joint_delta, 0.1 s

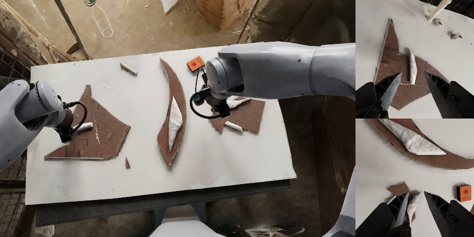R joints 6 -63 -48 -90 39 23 35, 386 -115 63, 1 7 -100, 94 33 3, 36. L joints 59 -27 -34 -95 -171 -42 66, 347 319 47, -1 0 -100, 96 29 -1, 53. Camera 149 3 847, 24 -2 -97, -6 -100 0

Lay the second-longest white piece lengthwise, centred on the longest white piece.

R501514499506516517504501 L500500500500500500500501
